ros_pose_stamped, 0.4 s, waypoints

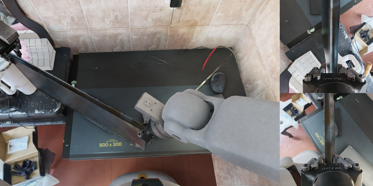R 253 4 341, 16 29 -94, 84 -55 -2, 26. L 554 476 335, 7 18 -98, -84 54 4, 27. Camera 92 16 992, 41 -2 -91, -5 -100 0
right_pose: {position: {x: 0.2534, y: 0.0040, z: 0.3412}, orientation: {x: -0.868, y: -0.467, z: -0.142, w: 0.091}}
right_gripper: {position: 0.0261}
left_pose: {position: {x: 0.5538, y: 0.4759, z: 0.3346}, orientation: {x: -0.474, y: 0.875, z: 0.064, w: 0.074}}
left_gripper: {position: 0.0268}

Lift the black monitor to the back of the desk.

right_pose: {position: {x: 0.2549, y: 0.0027, z: 0.3379}, orientation: {x: -0.866, y: -0.471, z: -0.144, w: 0.092}}
right_gripper: {position: 0.0427}
left_pose: {position: {x: 0.5540, y: 0.4750, z: 0.3351}, orientation: {x: -0.474, y: 0.875, z: 0.064, w: 0.076}}
left_gripper: {position: 0.0425}
